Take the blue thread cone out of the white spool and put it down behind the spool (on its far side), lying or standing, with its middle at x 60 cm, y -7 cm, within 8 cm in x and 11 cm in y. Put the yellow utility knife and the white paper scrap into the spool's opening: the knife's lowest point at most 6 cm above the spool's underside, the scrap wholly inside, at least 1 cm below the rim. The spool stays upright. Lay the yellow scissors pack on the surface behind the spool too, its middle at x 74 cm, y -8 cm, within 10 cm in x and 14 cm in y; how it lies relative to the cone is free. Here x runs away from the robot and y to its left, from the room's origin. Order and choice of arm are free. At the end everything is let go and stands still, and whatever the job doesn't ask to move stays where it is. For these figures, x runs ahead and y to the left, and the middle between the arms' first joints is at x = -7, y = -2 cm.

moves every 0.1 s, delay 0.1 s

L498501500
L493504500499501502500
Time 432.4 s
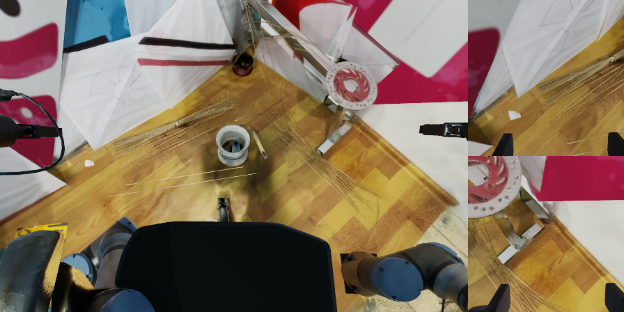C568 R640643327503587549600499497088 L371648331504589545600498496087

L485509499498503503500
L477514498497505505500
L469519497497507506500
L463523495496508508500
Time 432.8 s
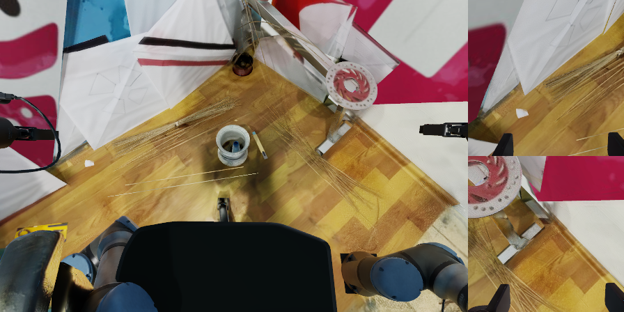C568 R640643327503587549600499497088 L365652330502590543600502492087

L458526492495509509500
L454529488493510510500
L450532485492512510500
L448535481491513510500
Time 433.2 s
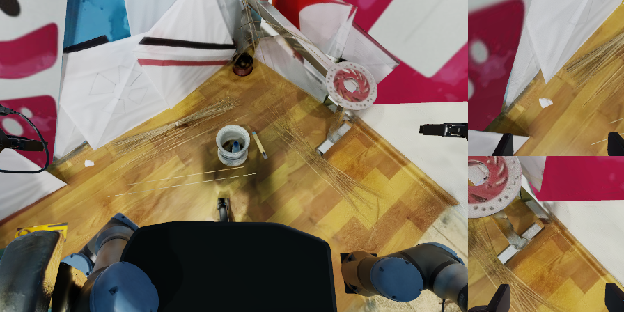C568 R640643327503587549600499497088 L350661327496593537597512480087

L447537476491514509500
L448539471490515509500
L449539467489515508500
L451539464488516507500
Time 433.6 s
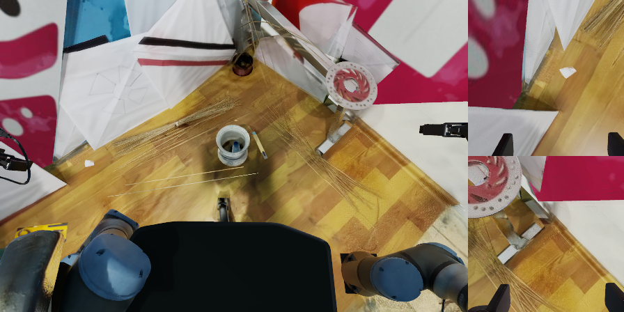C568 R640643327503587549600499497088 L331674319491596528590520461087

L454539460488516505500
L458539458488516504500
L462538456488516503500
L467536455489516502500
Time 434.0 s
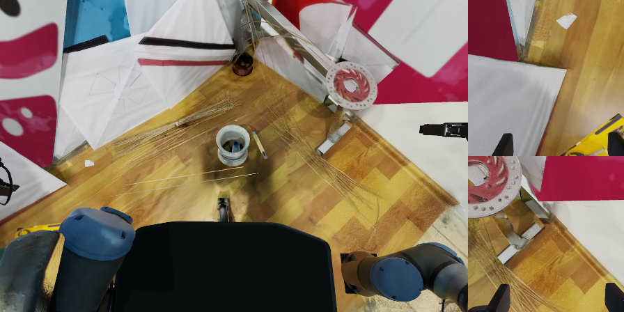C568 R640643327503587549600499497088 L315688305488598515579519441087

L471534455489516501500
L476532456490515500500
L480529459490514500500
L485526461492512499500
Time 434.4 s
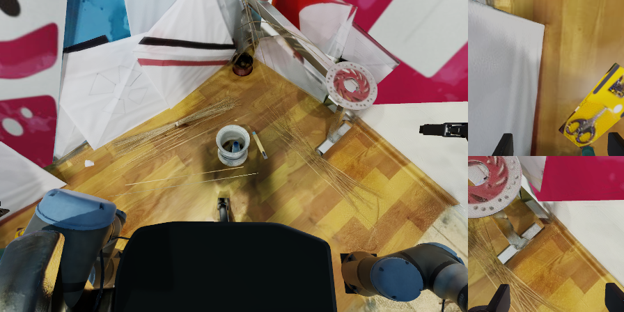C568 R640643327503587549600499497088 L305700289489599504565511425087

L488523465493511498500
L491520470494509498500
L493516476495508498500
L496512482496505499500
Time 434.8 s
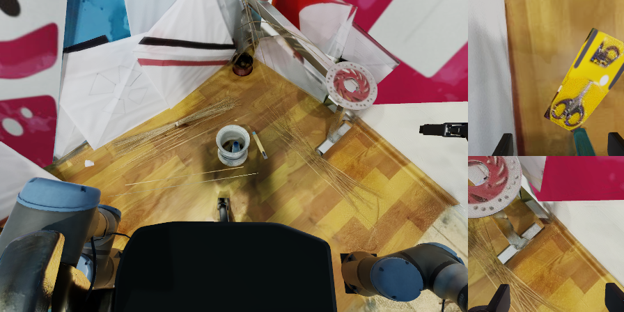C568 R640643327503587549600499497088 L301708277491600497554503416087

L498507489498503499500
L499503495
hold
hold
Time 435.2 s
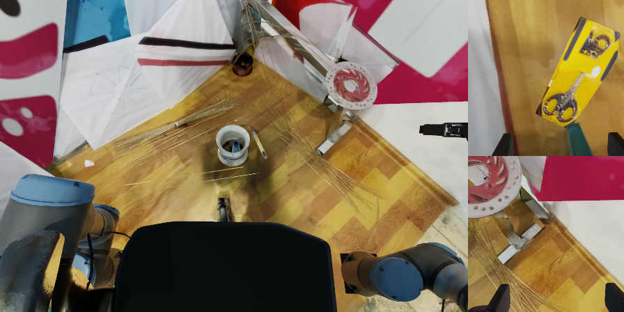C568 R640643327503587549600499497088 L300710273491599495551500414087

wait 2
L502499499497502499500
L505494497489508496500
L508486495478515493500
L508475494469521492500
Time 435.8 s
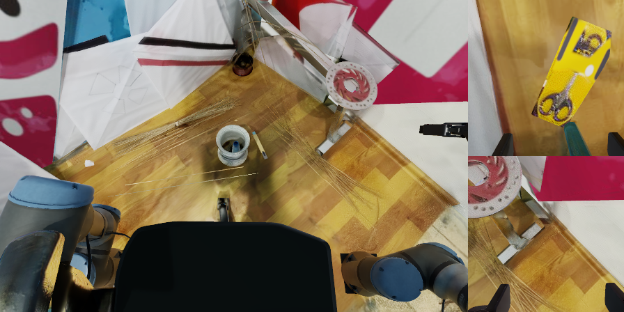C568 R640643327503587549600499497088 L301709272494599487546492412087

L504468496467523494500
L499465500470522496500
L497473502480516498500
L498486502490508499500
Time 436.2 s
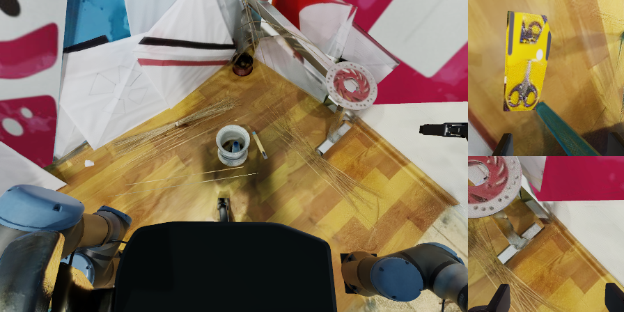C568 R640643327503587549600499497088 L302698271492588453521455413087

L500497501498502500500
hold
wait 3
L500505499501500499500
L499519497504500497500
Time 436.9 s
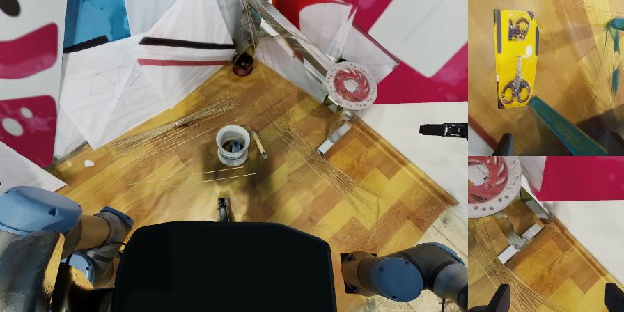C568 R640643327503587549600499497088 L302697271490585449517451415087

L499539493508500494500
L500558490513500492500
L502569489517500491500
L504573489520501492500
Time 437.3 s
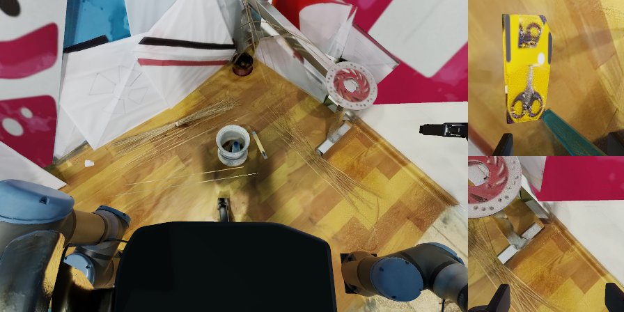C568 R640643327503587549600499497088 L301711269497591459514460409087

L506570491521502494500
L507563493521503496500
L508554496520503499500
L507543497518503501500
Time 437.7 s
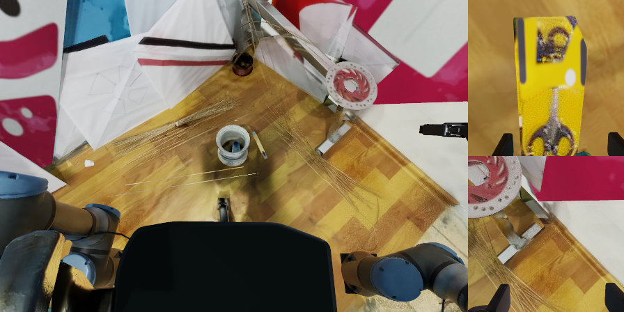C568 R640643327503587549600499497088 L303735266503599484509484402087

L506531499514503503500
L503518499508502502500
L502507500503501501500
L501502499
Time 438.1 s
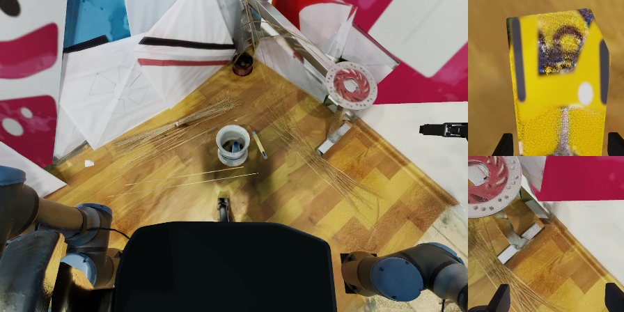C568 R640643327503587549600499497088 L305746266500600499506499400087

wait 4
L497501500
L494502500
L494502500
L494501500
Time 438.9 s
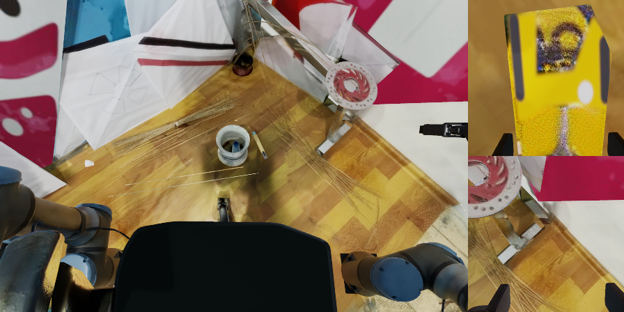C568 R640643327503587549600499497088 L304746266500600500506500400087

L494501499
L493501499
L496501500
L496501500
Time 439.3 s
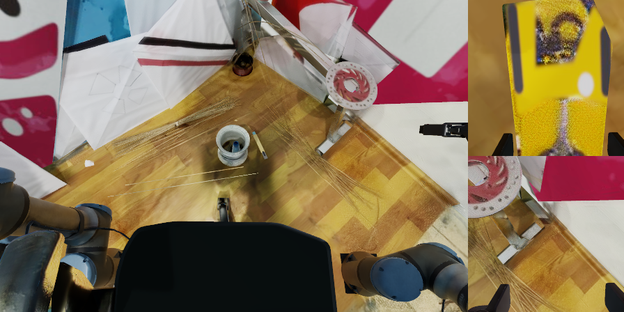C568 R640643327503587549600499497088 L303747266500600500506500400087

L496501500
L495501500
L495501500
L496501500
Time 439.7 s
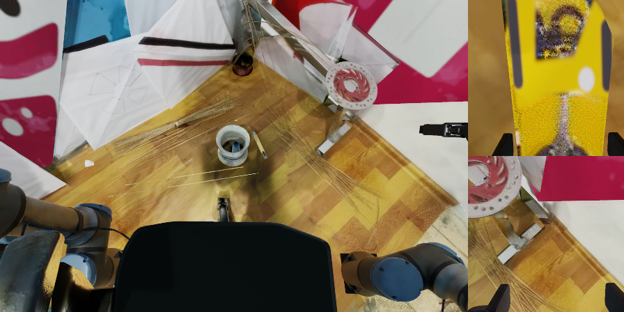C568 R640643327503587549600499497088 L301747266500600500506500400087

L496501500
L497501500
L496501500
L497500500
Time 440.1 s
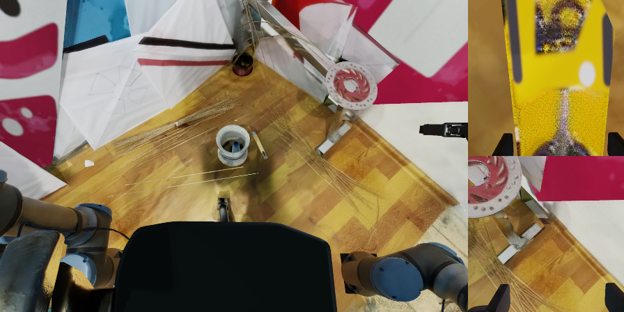C568 R640643327503587549600499497088 L300748265500600500506500400087

L497500500
L497501500
L497501500
L497501500
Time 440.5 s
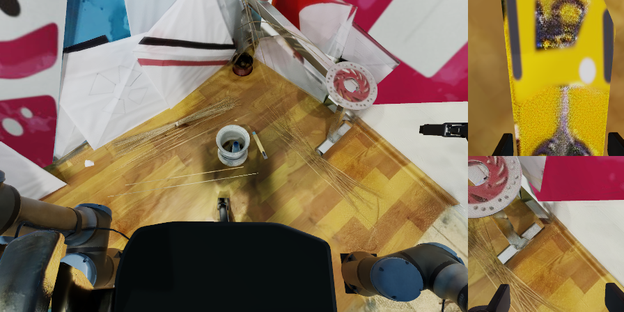C568 R640643327503587549600499497088 L299748265500600500506500400087

L498501500
L498501500
L498501500
L498501500
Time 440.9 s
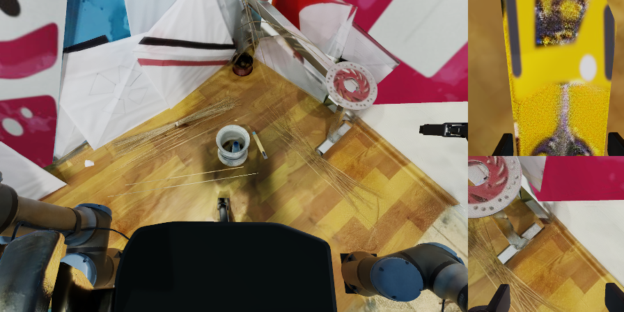C568 R640643327503587549600499497088 L299748265500600500506500400087

L498502500
L498501500
hold
hold
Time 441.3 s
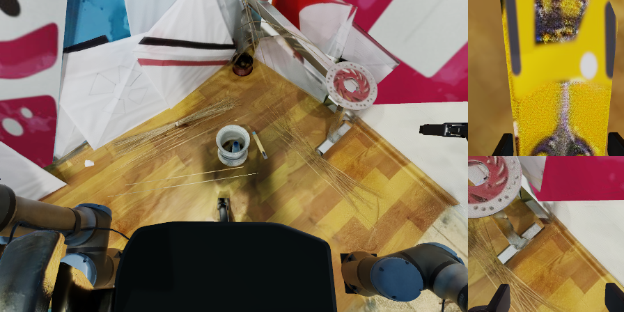C568 R640643327503587549600499497088 L298749265500600500506500400087

hold
hold
L500500500500500500483
L500500500500500500483
L500500500500500500485
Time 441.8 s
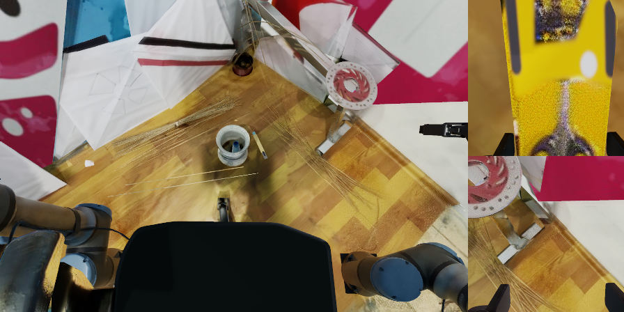C568 R640643327503587549600499497088 L298748265500600500506500400081

L500500500500500500495
L500500500500500500495
L500500500500500500495
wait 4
L505500503
L509499505
L511499507
L509497506
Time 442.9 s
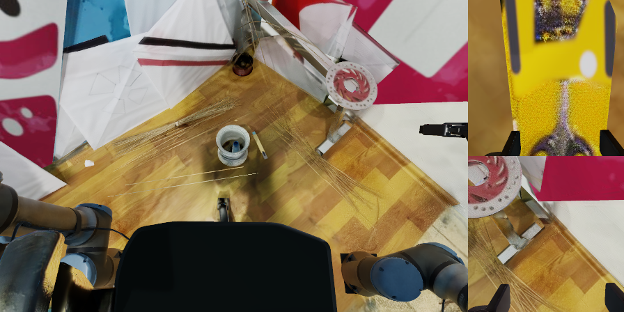C568 R640643327503587549600499497088 L300748266500600500506500400076

L508496505
L507495504
L506492504
L506488504
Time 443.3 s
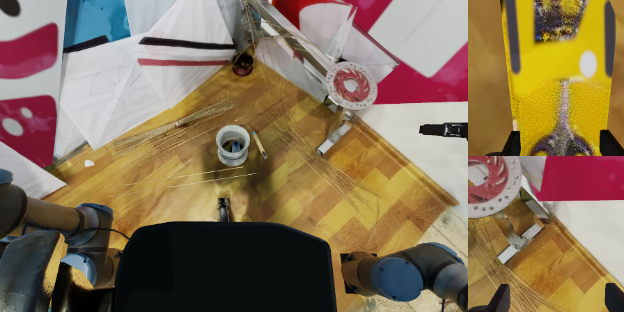C568 R640643327503587549600499497088 L302747268500600500506500400076

L504490503
L502488502
L501487501
L501482501
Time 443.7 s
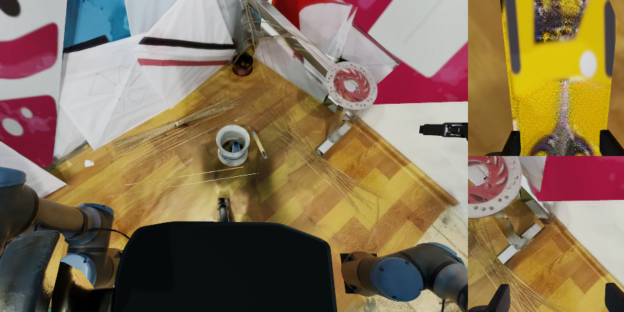C568 R640643327503587549600499497088 L304743269500600500506500400076

L500489501
L499495500
L500500500
hold
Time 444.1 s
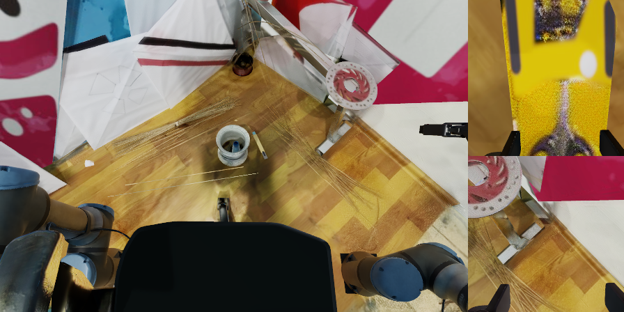C568 R640643327503587549600499497088 L304740269500600500506500400076

hold
L501499502
L503496509
L508493520
L514488532
L521485541
L528481548
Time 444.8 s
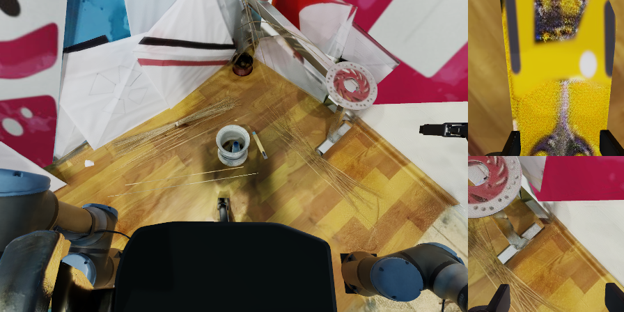C568 R640643327503587549600499497088 L308737277500600500506500400076

L536479554
L545476557500501499490
L555473557
L565470555
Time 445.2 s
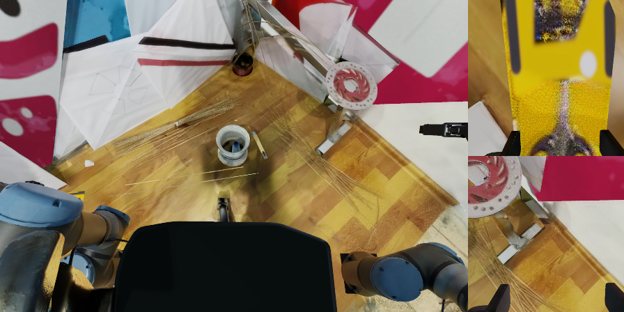C568 R640643327503587549600499497088 L322730296501600500506499400076

L574469551
L581468544
L588467535
L592466524
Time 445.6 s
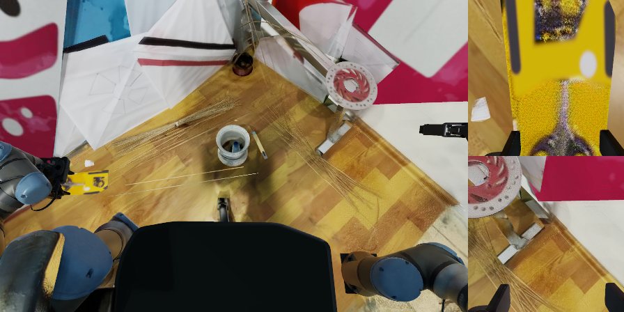C568 R640643327503587549600499497088 L349719313501600499505499400076

L593467514
L591467503
L588469493
L583470484
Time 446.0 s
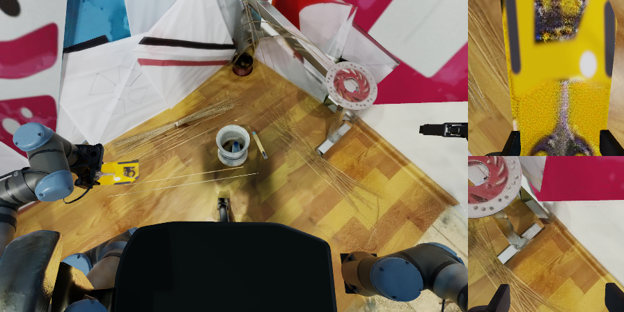C568 R640643327503587549600499497088 L382707317501600499505499400076

L575472477500501501490
L566474473
L556477471
L545481472
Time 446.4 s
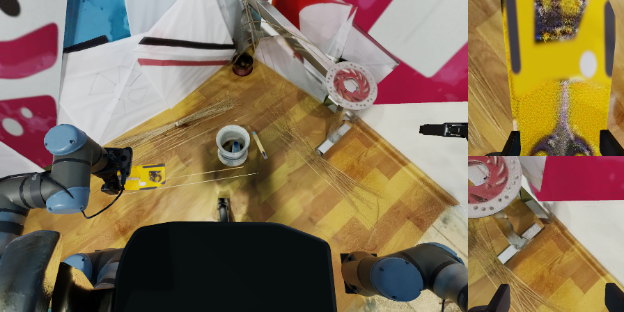C568 R640643327503587549600499497088 L409697309500600499504499400076

L535484475
L525488480
L515492487
L506496495
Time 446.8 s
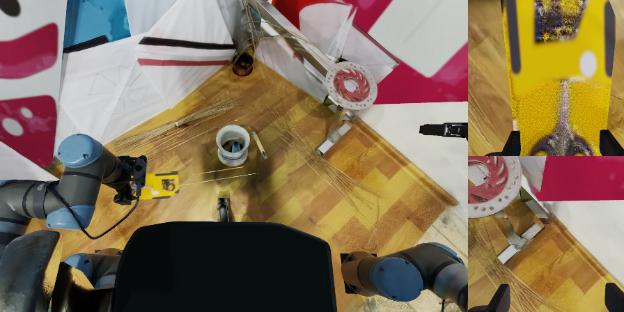C568 R640643327503587549600499497088 L421692300500600499504499400076

L501499499
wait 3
L501498502
L503494508500498500490
L506487519500495500490
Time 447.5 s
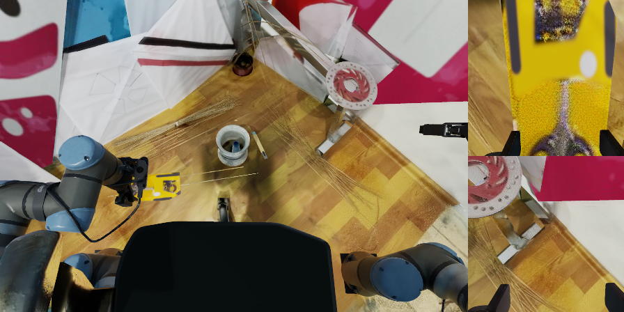C568 R640643327503587549600499497088 L422691300500600499505499400076

L509481530500492500490
L513477540500489500490
L518475549500487500490
L523474559500485500490
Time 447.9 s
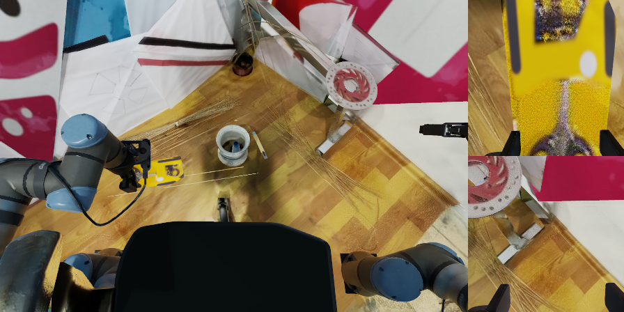C568 R640643327503587549600499497088 L425685311500600500515500401076

L528475568500483500490
L533479576500481499490
L539486581500480499490
L545494586500479499490
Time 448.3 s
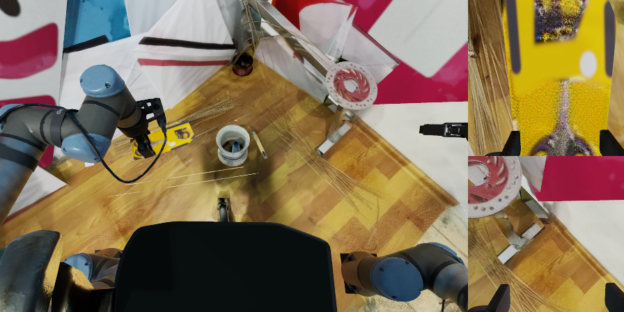C568 R640643327503587549600499497088 L436676336501600500536500407076

L551503588499478500490
L557512589499477500490
L562523586499477500490
L566534582500477500490
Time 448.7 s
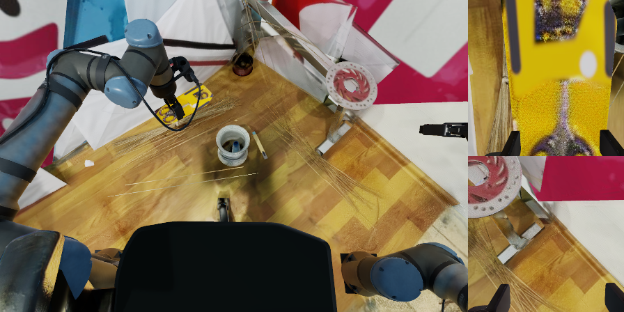C568 R640643327503587549600499497088 L454677368501600500561499420076

L569544576500477500490
L571554569500477500490
L571561561499477500490
L568567551499478500490
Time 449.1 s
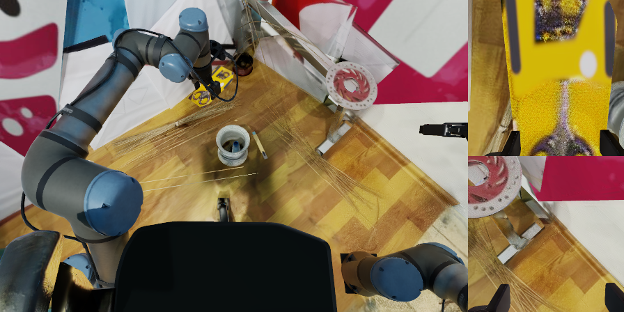C568 R640643327503587549600499497088 L479693395501600501581499441076

L565570541499479500490
L562573531500480500490
L557570523500481500490
L550567515500483501490
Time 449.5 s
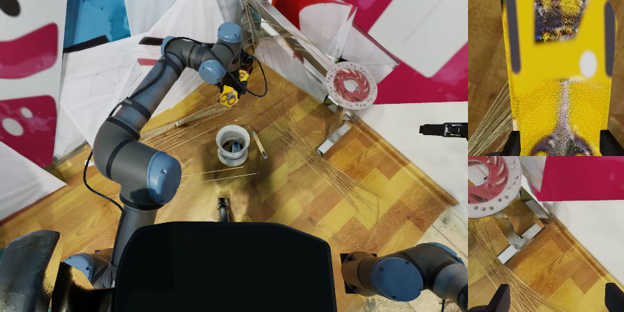C568 R640643327503587549600499497088 L502718410501600500594499465076

L543562509499486501490
L536555504499488501490
L529546501499490500490
L521534499500492500490
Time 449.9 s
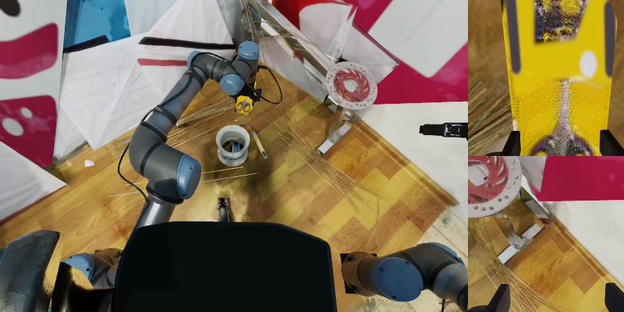C568 R640643327503587549600499497088 L517739413500600500598500482076

L513522499500496500490
L506510499
L502504500
L500502499
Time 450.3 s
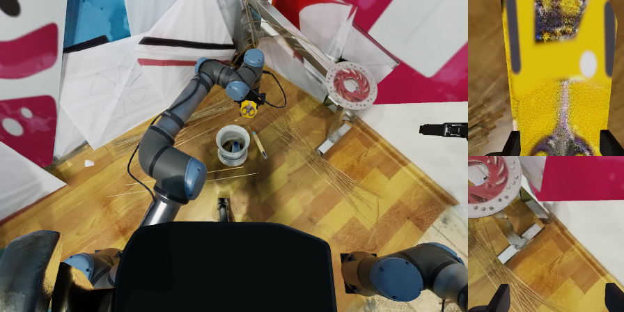C568 R640643327503587549600499497088 L521746413500600500599500487076

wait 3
L501501499
L501502499
L501502499
L501503499
L501503499
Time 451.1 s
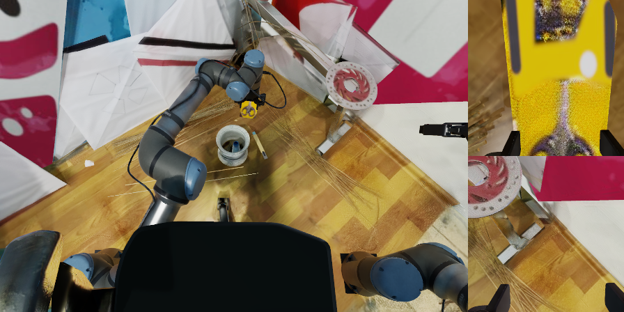C568 R640643327503587549600499497088 L522746413500600500599500487076

L501503499
L500503500
L501502500
hold
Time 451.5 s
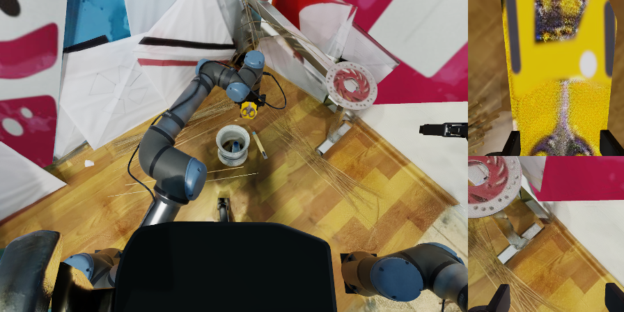C568 R640643327503587549600499497088 L522747413500600500599500487076

L501502500
L501503500
L501503500
L500503499
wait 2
L501496501
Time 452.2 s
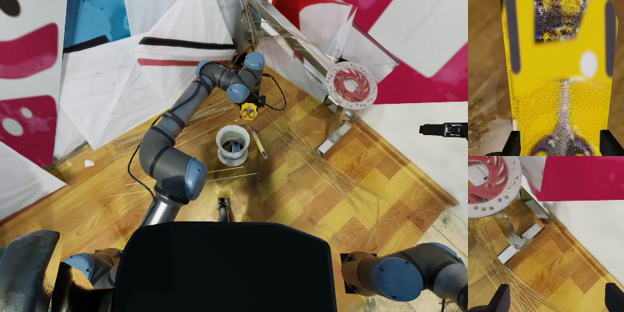C568 R640643327503587549600499497088 L522749412500600500599500487076

L501496501
L501497501
hold
hold
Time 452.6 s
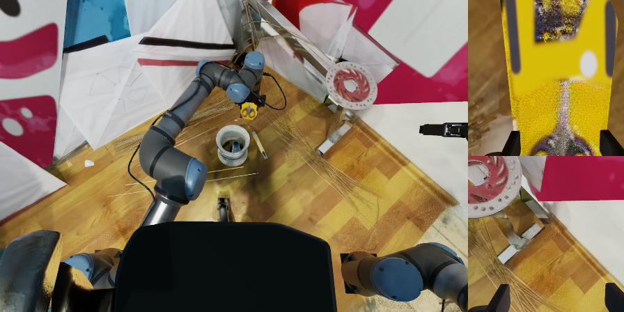C568 R640643327503587549600499497088 L522748413500600500599500487076

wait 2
L500500500500500500514
L500500500500500500512
L500500500500500500512
hold
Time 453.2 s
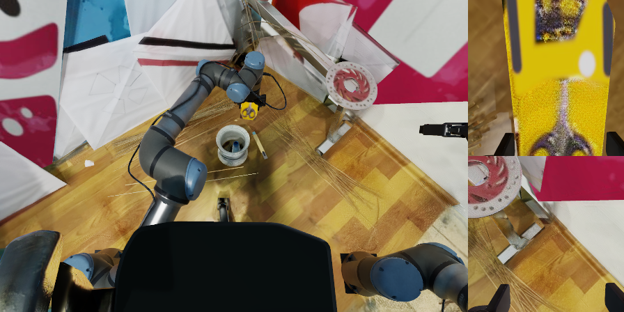C568 R640643327503587549600499497088 L522748413500600500599500487086

L500494500
L500488500
L500483500
L500481500
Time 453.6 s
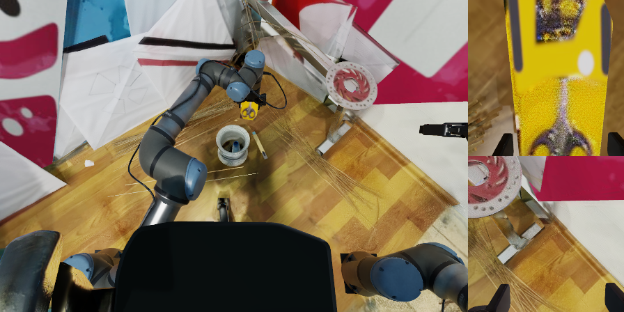C568 R640643327503587549600499497088 L522746412500600500599500487087

L500484500
L500490500
L500496501
L500498501
